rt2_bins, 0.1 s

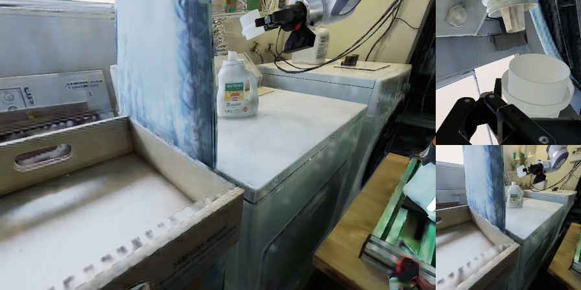R 540 71 278, 43 89 -16, -87 46 20, 73. Camera 60 645 258, 67 -59 -46, -67 -74 -2

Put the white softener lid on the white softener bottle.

0 129 133 127 128 124 131 160
